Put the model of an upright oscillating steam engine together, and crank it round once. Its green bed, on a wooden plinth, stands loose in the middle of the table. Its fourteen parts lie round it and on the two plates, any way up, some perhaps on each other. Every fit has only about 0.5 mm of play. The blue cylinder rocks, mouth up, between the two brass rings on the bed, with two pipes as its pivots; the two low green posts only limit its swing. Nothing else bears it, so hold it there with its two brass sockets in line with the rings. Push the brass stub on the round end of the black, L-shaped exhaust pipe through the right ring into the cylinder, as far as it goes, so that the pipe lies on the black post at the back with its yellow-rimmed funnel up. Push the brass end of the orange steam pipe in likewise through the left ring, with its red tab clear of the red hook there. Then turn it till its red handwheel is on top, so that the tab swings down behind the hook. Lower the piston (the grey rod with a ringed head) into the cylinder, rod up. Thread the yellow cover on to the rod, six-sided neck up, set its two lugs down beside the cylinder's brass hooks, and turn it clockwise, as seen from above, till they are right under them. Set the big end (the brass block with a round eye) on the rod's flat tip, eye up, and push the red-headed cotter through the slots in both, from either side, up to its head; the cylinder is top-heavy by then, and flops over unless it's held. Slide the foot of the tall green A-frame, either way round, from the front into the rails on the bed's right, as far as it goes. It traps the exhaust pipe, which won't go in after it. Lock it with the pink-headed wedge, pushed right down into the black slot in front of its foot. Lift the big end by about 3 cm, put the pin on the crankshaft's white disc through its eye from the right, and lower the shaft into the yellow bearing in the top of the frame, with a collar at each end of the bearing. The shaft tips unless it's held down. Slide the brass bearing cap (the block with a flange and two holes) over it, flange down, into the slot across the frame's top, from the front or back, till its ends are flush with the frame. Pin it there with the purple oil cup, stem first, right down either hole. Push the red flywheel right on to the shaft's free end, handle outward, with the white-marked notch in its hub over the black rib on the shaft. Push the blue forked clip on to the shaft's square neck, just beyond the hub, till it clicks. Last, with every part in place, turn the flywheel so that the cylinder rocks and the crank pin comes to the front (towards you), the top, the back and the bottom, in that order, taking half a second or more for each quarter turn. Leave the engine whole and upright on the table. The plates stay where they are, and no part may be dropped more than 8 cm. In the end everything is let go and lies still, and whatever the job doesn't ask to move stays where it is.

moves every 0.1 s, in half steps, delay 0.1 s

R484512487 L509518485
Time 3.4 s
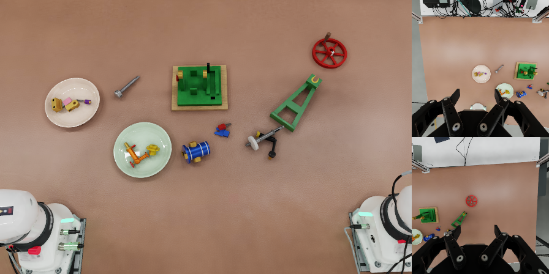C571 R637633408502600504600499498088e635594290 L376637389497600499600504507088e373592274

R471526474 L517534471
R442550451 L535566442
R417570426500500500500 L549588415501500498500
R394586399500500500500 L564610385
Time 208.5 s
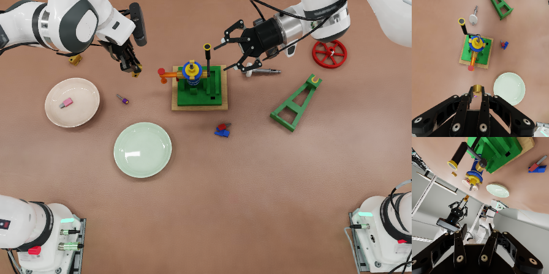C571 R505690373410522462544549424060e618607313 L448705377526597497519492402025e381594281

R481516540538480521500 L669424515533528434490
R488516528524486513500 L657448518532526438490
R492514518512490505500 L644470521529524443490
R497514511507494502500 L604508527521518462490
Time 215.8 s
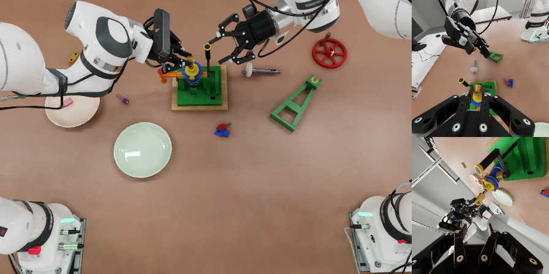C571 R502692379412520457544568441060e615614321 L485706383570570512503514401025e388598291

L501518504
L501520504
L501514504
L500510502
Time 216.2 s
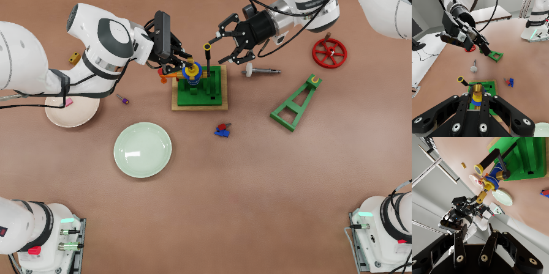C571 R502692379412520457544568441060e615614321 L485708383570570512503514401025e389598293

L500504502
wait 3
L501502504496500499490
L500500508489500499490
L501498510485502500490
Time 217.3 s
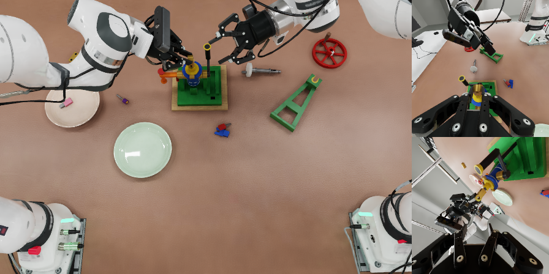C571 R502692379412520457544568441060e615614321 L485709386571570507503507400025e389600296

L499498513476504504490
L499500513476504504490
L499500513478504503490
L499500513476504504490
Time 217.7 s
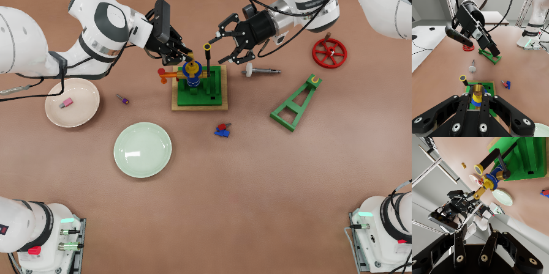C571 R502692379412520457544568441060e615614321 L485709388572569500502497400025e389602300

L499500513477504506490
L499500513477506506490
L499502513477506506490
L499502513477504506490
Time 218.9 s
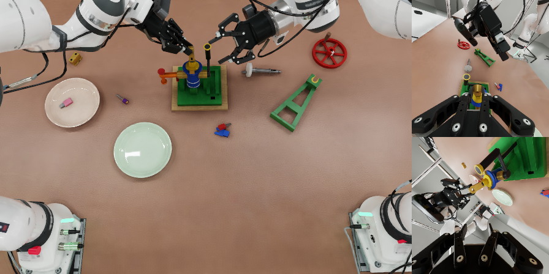C571 R502692379412520457544568441060e615614321 L485710394573565479498472404025e389610313

L498502500494502508490
L498502500494502510490
L498502500494502510490
L498502500496500507490
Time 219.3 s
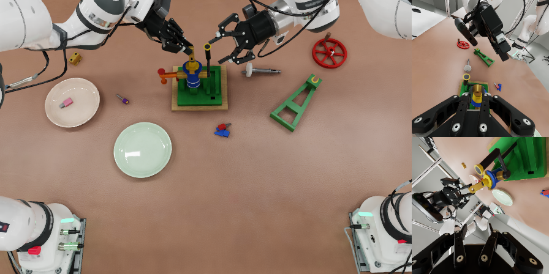C571 R502692379412520457544568441060e615614321 L485710395573565478498470405025e389611314

L496502499497500505490
L496502499
L496502499
L496502499
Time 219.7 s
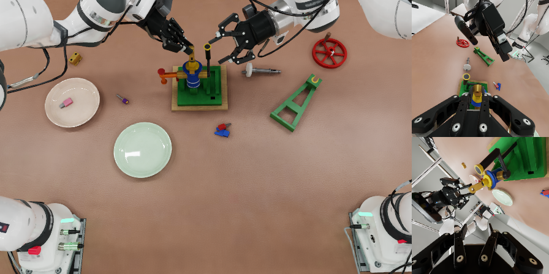C571 R502692379412520457544568441060e615614321 L485710395571566477498469405025e390611314

L496502499
L496502499
L496502499
R503512495497504488480 L496502499500500502514
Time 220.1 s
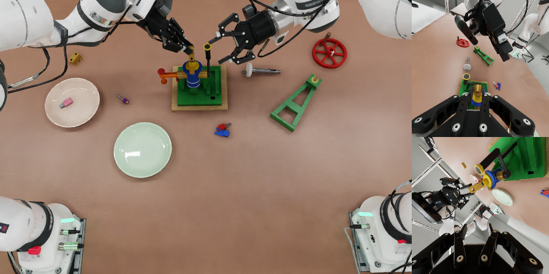C571 R502692379412520457544568441060e615614321 L485710395571566477498468405025e390611314

R503522489496506474480 L496502499500500500514
R508542475492510452482 L496502499500500500514
R516556459492510434500 L498500499500500500509
R523566445490512418500 L501500496
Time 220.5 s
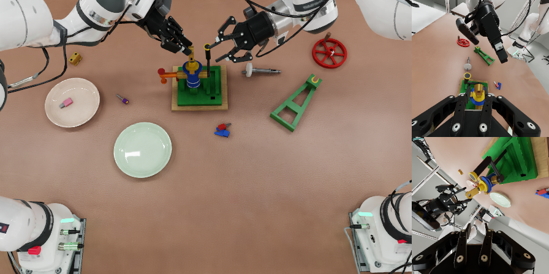C571 R502696380413529460549559436040e614613320 L485710395571567477499469405039e390611314

R528568441489514408500 L504500493
R534574440490516404500 L504498493501502498500
R537578443490516402500 L504498493503500495500
R540586445490516404500 L500494494503500495500
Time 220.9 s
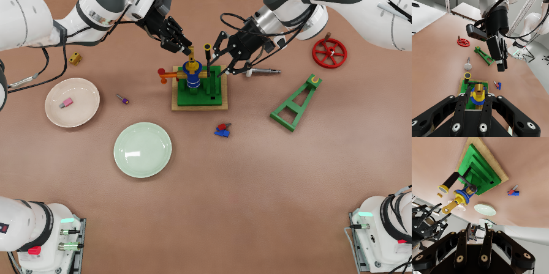C571 R503708372431562462564527428040e610609312 L485710395571567477499469405039e390611314

R541596448488518404500 L495490495504500493500
R537608451488518404500 L478476502504500493500
R530620455488518404500 L462462505502498493500
R522630455489514416500 L429438506497496495500
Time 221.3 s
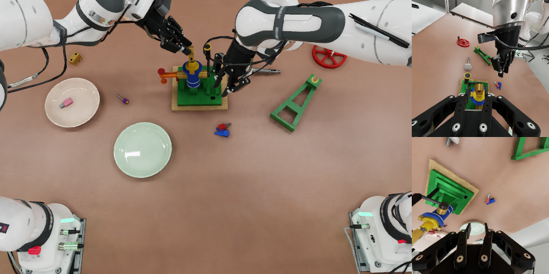C571 R508722361465585461560488421040e603609308 L484710396571567477498469405039e389611314

R516640459490510426500 L402418504488494495500
R513622472495504450500 L364416485468486498500
R515598484498500469500 L339426468449476503500
R515556500502498483500 L334450447432470507500
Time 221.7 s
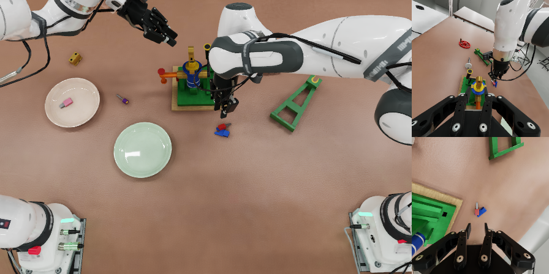C571 R508741351491590457547466419040e592618310 L471700398573563474501461408039e384609312

R516520515503498489500 L341472433423466507500
R516498521506498492500 L359490422420466508500
R514492521506496492500 L372500419420464508500
R512492515506496492500 L384504418420464508500
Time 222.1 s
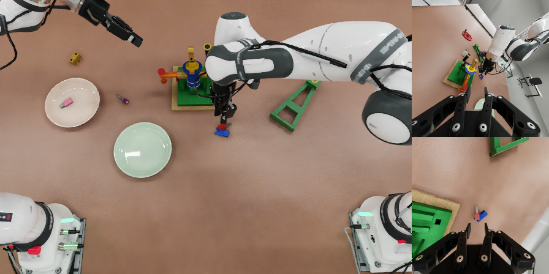C571 R509747350493589455546463419040e589621312 L446697391576553463516429432039e375606310

R514494513506496492500 L389504419419464506500
R513496509504496493500 L403498426427466504500
R511496501500498494500 L413496435433468505500
R508496498 L438492450447472503500
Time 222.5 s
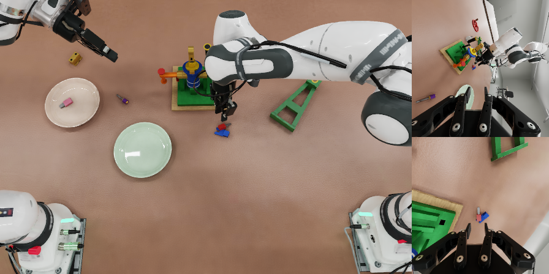C571 R510746352495591458546464419040e589621311 L428700380580541457529409469039e370606310

R504498499 L455488462459478500500
L480484476475484498500
L497482486487490497500
L507480494495492497500
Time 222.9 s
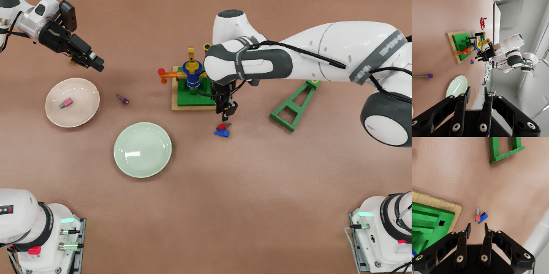C571 R510746352497590457546463419040e589621311 L420701375583534456533406491039e366606310

L509480496497494497500
L509480496499494496500
L509480496499494496500
L510482498499494496500
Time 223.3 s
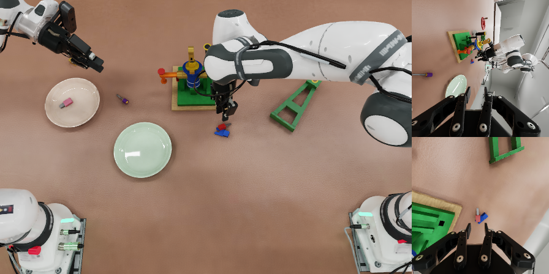C571 R510746352497590457546463419040e589621311 L420701375584533456534406492039e366606310

L508484498499494496500
L503488497
L502494500
hold
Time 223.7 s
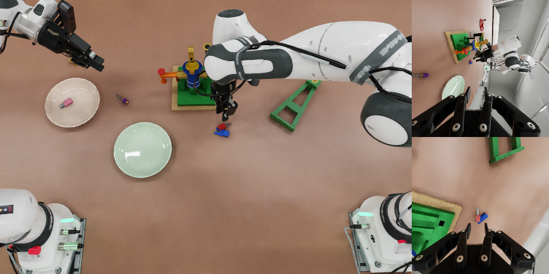C571 R510746352497590457546463419040e589621311 L421699374585532458532406493039e366605309

L499502502
L499504502
L499504502
L499504504
L501504504
L501504504
L501504504
L501504504
R498514492503498503500 L501504504
R496526484503498505500 L501504504
R495536479503498505500 L501504504
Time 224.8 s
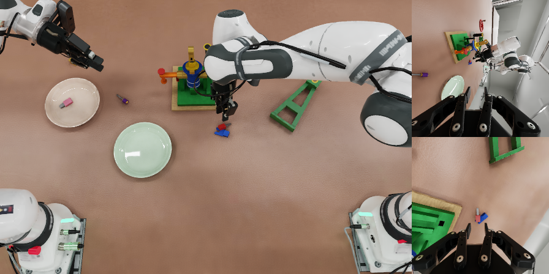C571 R510746352497590457546463419040e589622311 L421698374585532458532405494039e366605308

R494542477506498507500 L501504504
R496542476503498505500 L501504504
R497538478503498505500 L501504504
R497534480503498505500 L500502502
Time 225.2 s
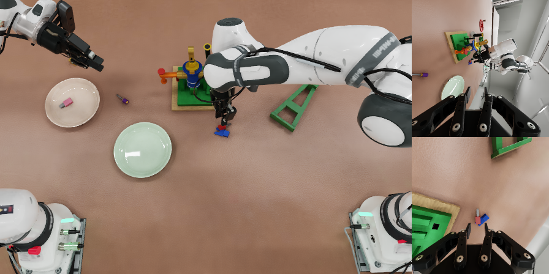C571 R510751350497591458546464419040e587623311 L420698374585532459532405494039e366605308

R498532482503498505500
R498528484503498505500
R498526484502498508500
R497518488502498508500
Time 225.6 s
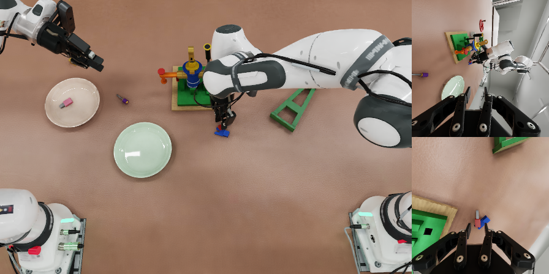C571 R510755348498591458546464419040e586624312 L421698374585532459532405494039e366605308

R498512490502498508500
R496506491502500508500
R496504491502500508500
R496504491501500506500
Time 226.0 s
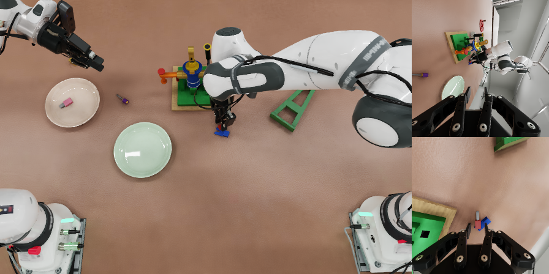C571 R510757348497591459546464419040e586625312 L421699374585532458532405494039e366605308

R498504490501500506500
R500502492
R500500494
R503494495
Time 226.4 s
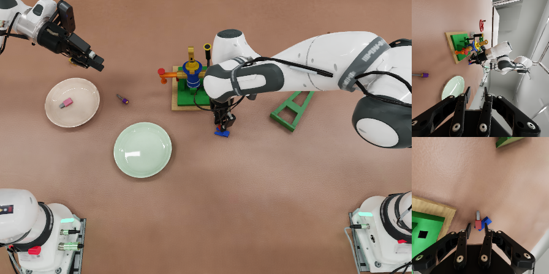C571 R509758347496591459547466419040e586624312 L421699374585532459532405494039e366605308

R503494495
R503494497
R502494500
R500496502
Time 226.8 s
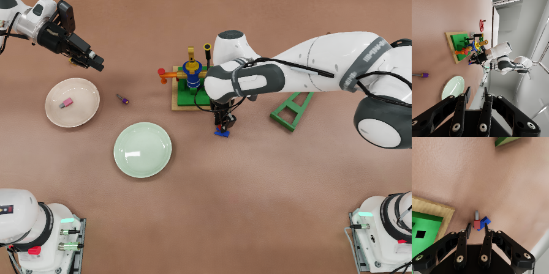C571 R509758346495591459547466419040e586624311 L421699374585532459532405494039e366605308

hold
hold
hold
hold
R500502502500500500460
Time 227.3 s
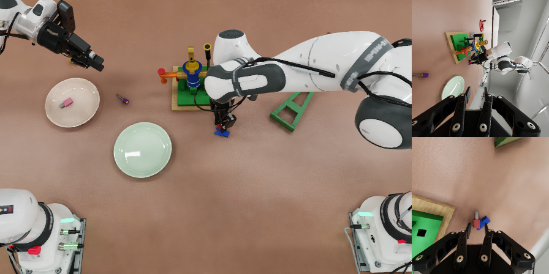C571 R509757346495591459547466419040e586623311 L421699374585532459532405494039e366605308

R500502502500500500460
R500502502500500500462
R500502502500500500478
R500502500500500500485
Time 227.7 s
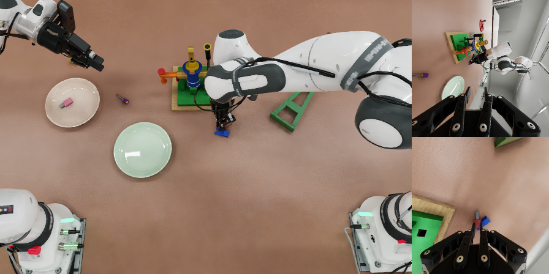C571 R509757346495591459547466418015e586623311 L421699374585532459532405494039e366605308

R500502500500500500485
R500500500500500500485
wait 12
R498488500
R498476500
R498456500
R500438498
R503434495
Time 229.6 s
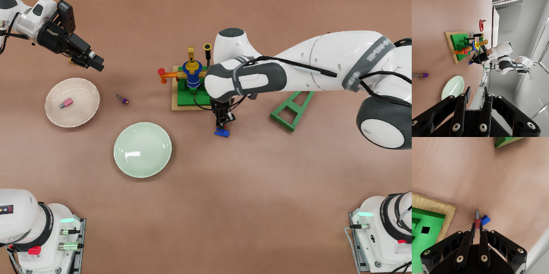C571 R509755347494591460547467418015e587622310 L421698374585532458532405494039e366605308

R507438494
R511458493
R513476493
R512490491497502495490
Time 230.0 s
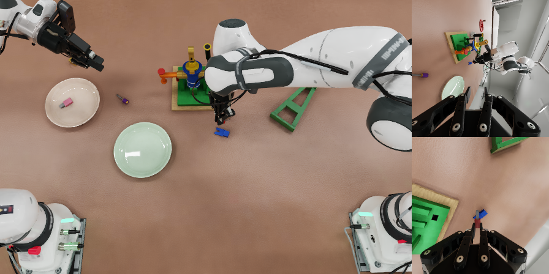C571 R508747348493592460549468419015e589619308 L421698374585532458532405494039e366605308

R512496491497502495490
R510498491497502495490
R509496494
R507496496
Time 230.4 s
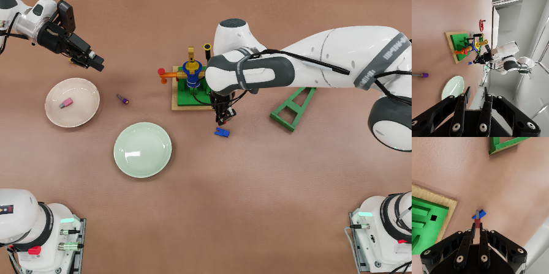C571 R508747347494591460549467419015e589618308 L421698374585532458532405494039e366605308

R504496499
R502496501
R502496501
hold
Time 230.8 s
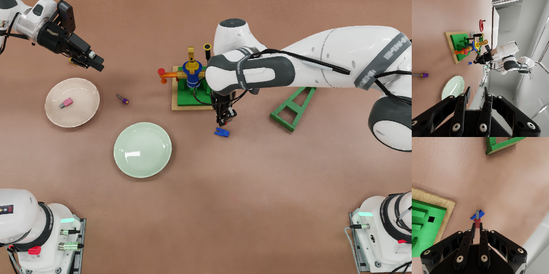C571 R509746346494591459547466419015e590618308 L421698374585532458532405494039e366605308

hold
hold
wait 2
R496494507508496508490 L507502502510506508500
R490486511515494519490 L514502505518512514500
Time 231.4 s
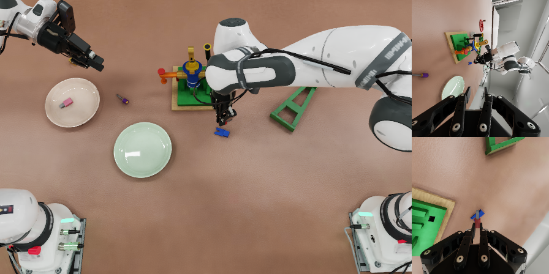C571 R509746346494591459547466419015e590618308 L421698374585532458532405493039e367605308

R479468516526490539490 L527502510536522528500
R472454513535488557490 L535502510550530541500
R467436508541486572490 L544496512562538550500
R473426507546484577490 L550488512570542557500
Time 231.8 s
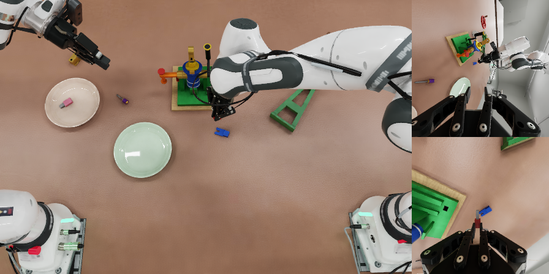C571 R503742350478593470555486418015e594613305 L425700376577546456539411476039e370603306

R482428509547486573490 L549486512574542557500
R496446509538490552490 L529486509556530542500
R497456513534490545490 L525488508555528540500
R494464516528494536490 L499498504536516530500
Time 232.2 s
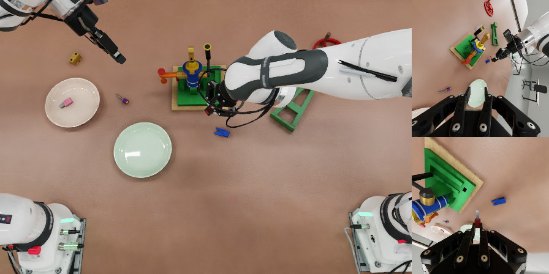C571 R498732351447583486559524423015e602606301 L436699378554575462548436441039e377598297

R486464520529492540490 L506502509544520536500
R486466520528494536490 L501500504534514529500
R483462523531492542490 L518496508546520536500
R485464522530496538490 L511492503536514528500
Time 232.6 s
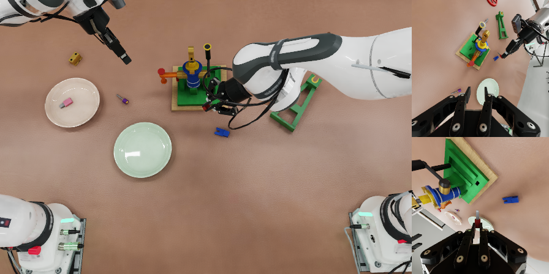C571 R496726353430572493555546430015e606604302 L439700380539588472547455424039e379596292

R478456526532494545490 L520488507546520536500
R477460524526494539490 L509486504536512528500
R471448532534492551490 L519484510548520535500
R466444544539490562490 L526482514558526541500
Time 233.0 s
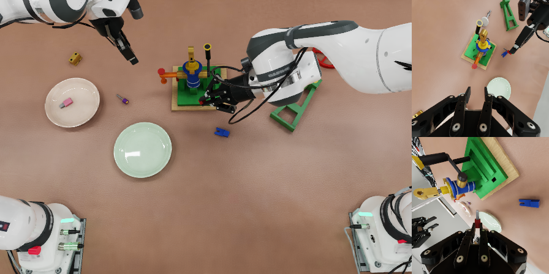C571 R493721355417555500545567441015e608604304 L443700381523596485543477413039e381595287

R464440554546488575490 L539482517570534548500
R472456575545490571490 L551478514574536549500
R473472589541494566490 L554476511574540547500
R477496595531498548490 L549476512569538542500
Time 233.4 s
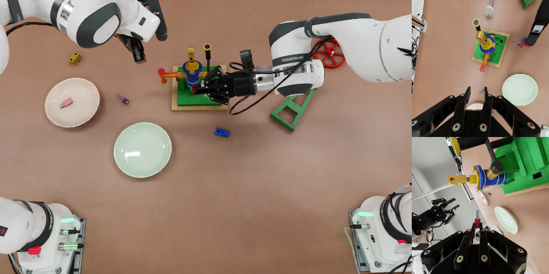C571 R488710361403522499521590461015e611607309 L450700384497599516525516405039e384594283

R475508597521502534490 L543476514564534540500
R477518588513504517490 L531476515553526530500
R478520578508502508490 L526478514542522520500
R483514556505502505490 L517484512527514510500
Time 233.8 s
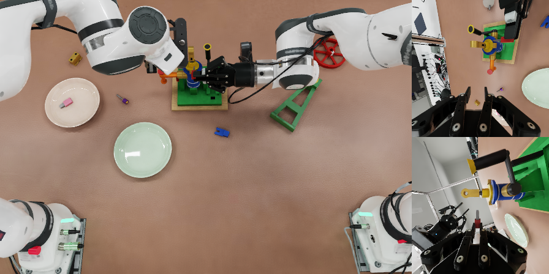C571 R487710372400506500505595469015e610615320 L457699385482587546501547412039e387594281

R487508538 L509488510515506502500
R489508523 L504490509510502499500
R492508517 L504490509508500498500
R494508516 L504490509508500498500
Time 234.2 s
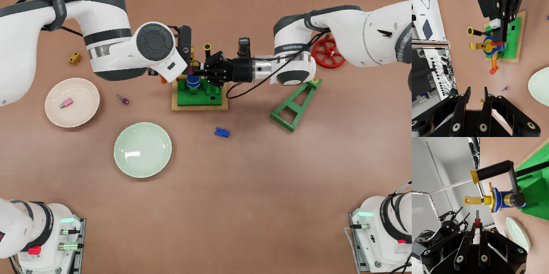C571 R486710376400505501504595470015e610618323 L457698386481584551495552414039e387594281

R493510514 L504490509508500498500
R495508512 L506490507507500496500
R498508507 L505494503
R499504504 L502496501
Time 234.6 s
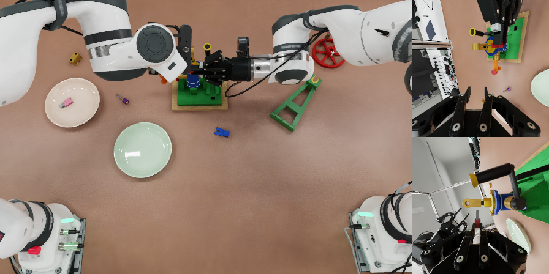C571 R485711377400504501504596471015e609619324 L458698387482582554496554416039e387594281

hold
R502496500
R501494498 L498498499
R501496498 L498498499
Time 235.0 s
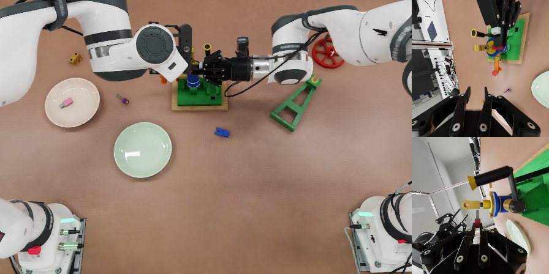C571 R485712378400504501503596471015e609620325 L459697387482582554496555416039e387594281

R501496496 L498498499
R501496496 L498496499
R501496496 L498496499
R503498497 L498496499
R503498497 L498496499
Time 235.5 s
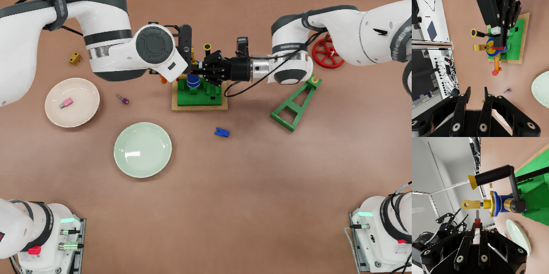C571 R485712378400504501503596471015e609620325 L458697387482582554496555416039e387594280

R503498497 L498496499
R503498497 L498496499
R503498497
R503500497
R503500497
R503502497
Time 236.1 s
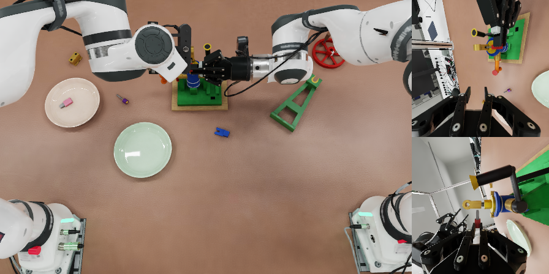C571 R485711378400503501503596471015e609620325 L458697387482582555496555417039e387594280

R503502497
R503502497
hold
hold
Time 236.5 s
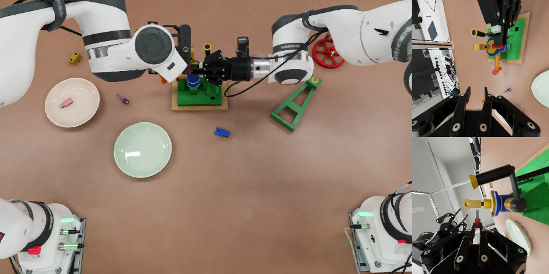C571 R485711378400504501503596471015e610619324 L458697387482582555496555417039e387594280

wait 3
R499502502
R497502505498498500490
R498502507
R496502509496498501490
R497502511
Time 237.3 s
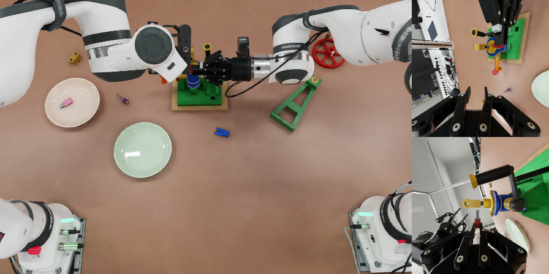C571 R486712377400504501504596472015e610619324 L458697387482582555496555417039e387594280

R495502512
R495502512
R493502512
R493502514
R491502515
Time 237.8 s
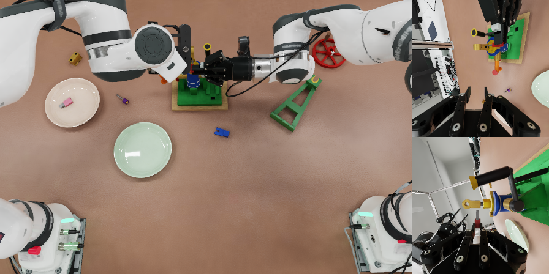C571 R486712378400504501504596471015e610619324 L458697387482582555496555417039e387594280

R492504518
R493506520
R493508520
R492508518
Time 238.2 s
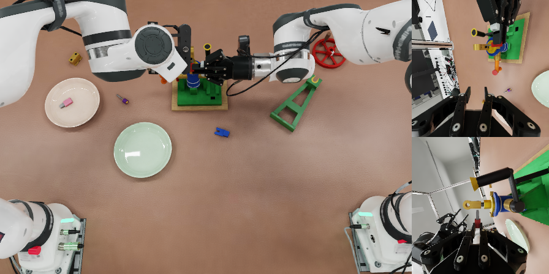C571 R486711378400505500504596471015e610619324 L458697387482582555496555417039e387594280

R489508515
R489508513
R489508513
R490508511
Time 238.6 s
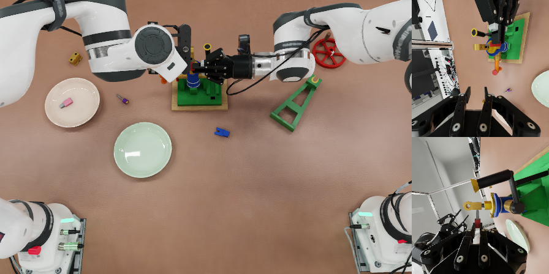C571 R486711379400505500504595471015e610620325 L458697387482582555496555417039e387594280

R492508508
R494504508
R498502507
hold
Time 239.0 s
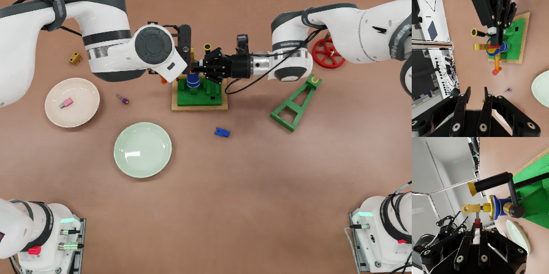C571 R485713381400504500504595470015e609621326 L458697387482582555496555417039e387594280

R501498496
R500496494
R500496492
R500496494
R500496494
R503496495
R503496495
R503496495
R502498501
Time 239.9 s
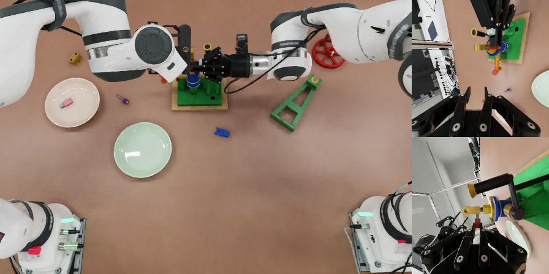C571 R485713381400504500503595470015e609622326 L458697387482582555496555417039e387594280

R502502510
R504504516
R503504520
R501504518
R499506521
R500508525
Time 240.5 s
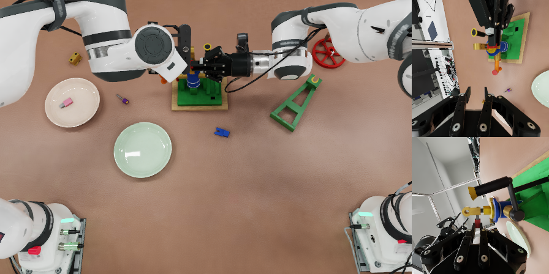C571 R486713382400504500504595469015e609622326 L458697387482582555496555417039e387594280

R499508527
R500510531
R499510529
R499508527
